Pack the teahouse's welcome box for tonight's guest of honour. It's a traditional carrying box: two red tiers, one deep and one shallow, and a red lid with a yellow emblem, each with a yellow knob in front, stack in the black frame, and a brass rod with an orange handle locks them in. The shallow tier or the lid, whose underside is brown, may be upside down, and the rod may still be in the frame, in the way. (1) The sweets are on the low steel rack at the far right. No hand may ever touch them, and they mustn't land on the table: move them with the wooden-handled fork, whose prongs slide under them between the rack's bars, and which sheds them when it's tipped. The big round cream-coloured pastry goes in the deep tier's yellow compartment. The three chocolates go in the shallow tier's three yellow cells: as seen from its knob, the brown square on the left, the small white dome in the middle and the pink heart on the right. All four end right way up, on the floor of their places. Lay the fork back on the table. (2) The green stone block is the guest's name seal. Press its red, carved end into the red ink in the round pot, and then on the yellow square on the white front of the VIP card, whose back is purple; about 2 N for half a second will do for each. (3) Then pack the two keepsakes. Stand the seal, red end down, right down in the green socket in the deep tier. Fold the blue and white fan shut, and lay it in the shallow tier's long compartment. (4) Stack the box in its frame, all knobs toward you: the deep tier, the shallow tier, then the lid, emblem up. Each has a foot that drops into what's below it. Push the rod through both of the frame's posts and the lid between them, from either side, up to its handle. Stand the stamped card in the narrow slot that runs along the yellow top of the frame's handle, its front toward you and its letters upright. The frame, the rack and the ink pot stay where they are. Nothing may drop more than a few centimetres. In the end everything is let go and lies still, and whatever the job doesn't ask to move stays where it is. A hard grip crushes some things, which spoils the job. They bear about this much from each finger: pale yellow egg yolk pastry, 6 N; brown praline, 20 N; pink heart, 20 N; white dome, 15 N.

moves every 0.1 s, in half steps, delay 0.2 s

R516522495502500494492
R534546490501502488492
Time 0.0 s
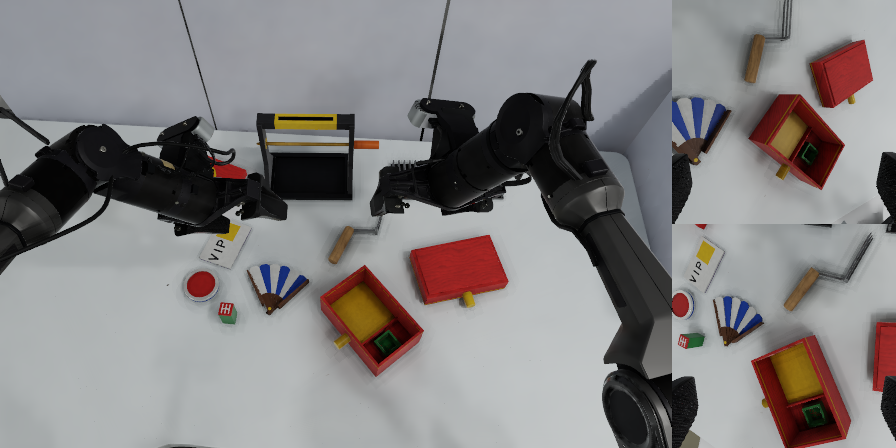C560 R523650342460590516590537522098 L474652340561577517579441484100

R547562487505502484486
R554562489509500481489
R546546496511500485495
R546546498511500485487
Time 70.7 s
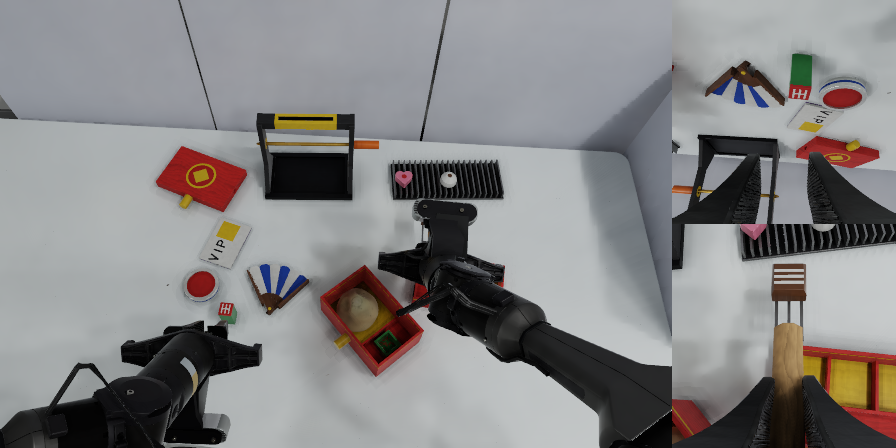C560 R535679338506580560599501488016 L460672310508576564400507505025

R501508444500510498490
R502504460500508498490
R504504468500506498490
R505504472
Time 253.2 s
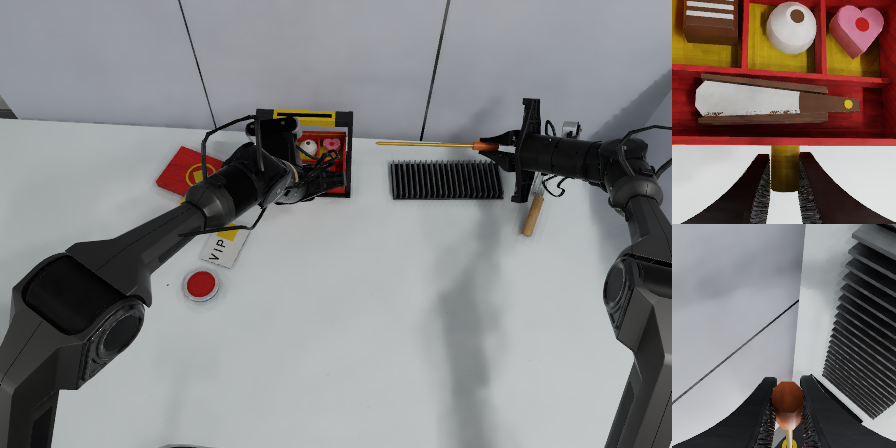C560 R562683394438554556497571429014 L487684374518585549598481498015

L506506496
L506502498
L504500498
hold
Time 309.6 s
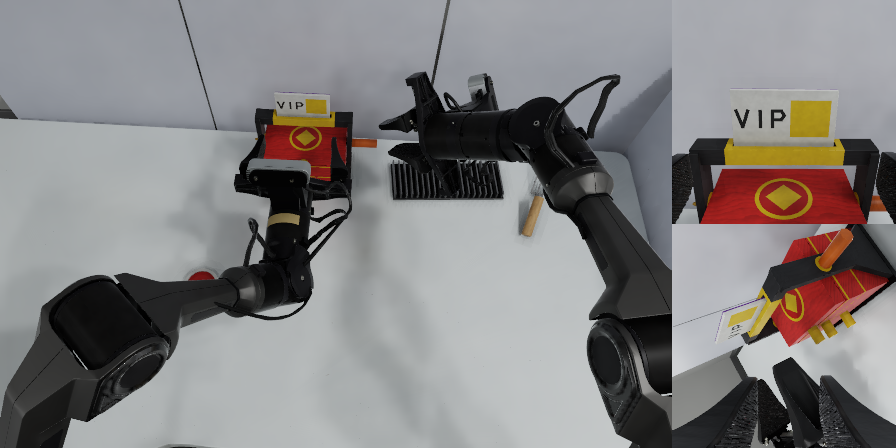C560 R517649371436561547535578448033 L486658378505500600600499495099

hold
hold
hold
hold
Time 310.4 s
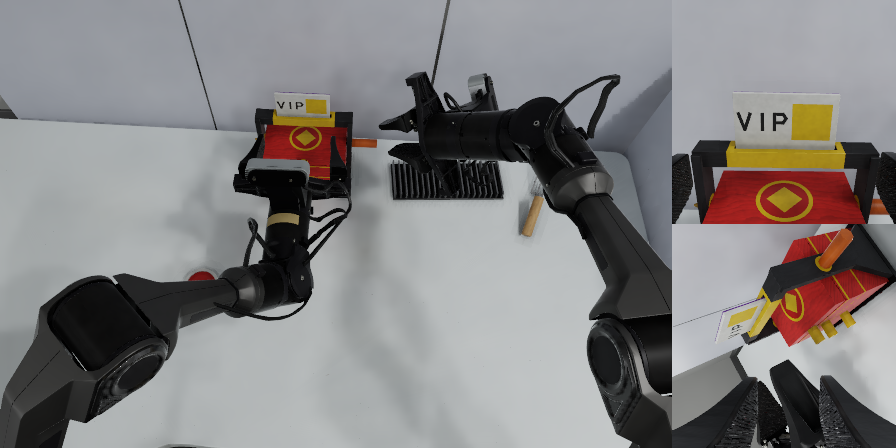C560 R517649371436561547535578448033 L486657378505500600600499495099

hold
hold
hold
hold
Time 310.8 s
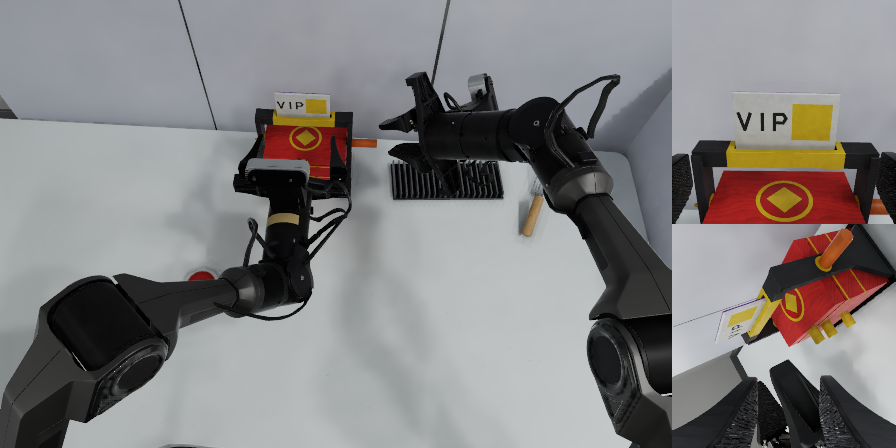C560 R517649371436561547535578448033 L486657378505500600600499495099

hold
hold
hold
hold
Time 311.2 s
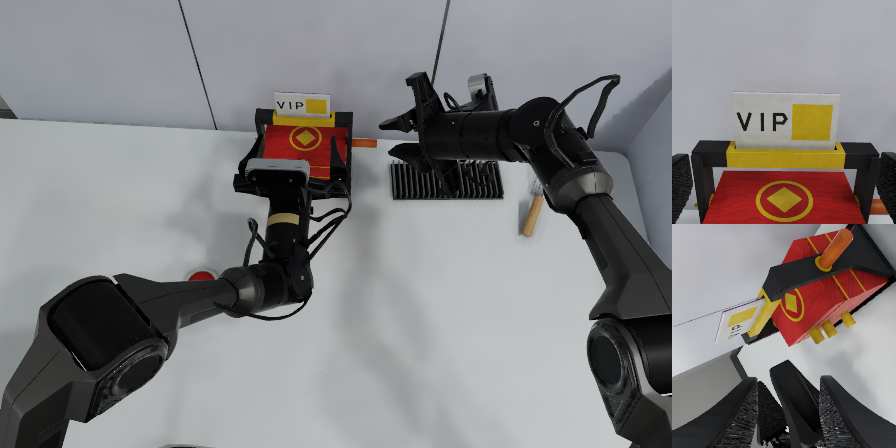C560 R517649371436561547535578448033 L486657378505500600600499495099

done
